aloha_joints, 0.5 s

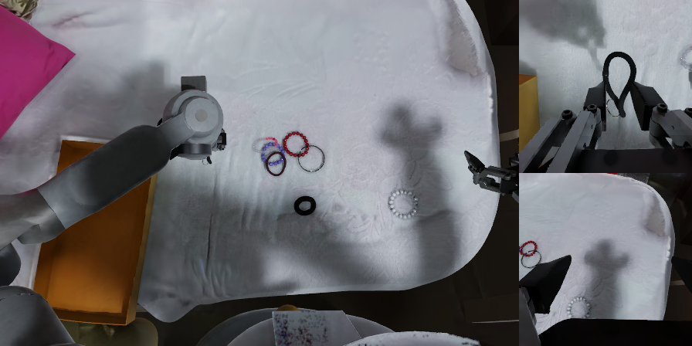R joints -104 45 56 126 45 -36 -7, 415 -344 275, 78 19 -60, 24 -97 1, 98. L joints 13 -50 45 -92 -122 33 -67, 483 176 87, 21 1 -98, 5 -100 0, 26. Camera 100 64 1099, 31 0 -95, 0 -100 0
[0.224, -0.880, 0.788, -1.598, -2.133, 0.580, -1.176, 0.27, -1.809, 0.778, 0.974, 2.196, 0.791, -0.621, -0.114, 1.00]

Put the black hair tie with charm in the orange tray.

[0.228, -0.821, 0.790, -1.664, -2.148, 0.580, -1.173, 0.00, -1.809, 0.778, 0.974, 2.196, 0.791, -0.621, -0.114, 1.00]
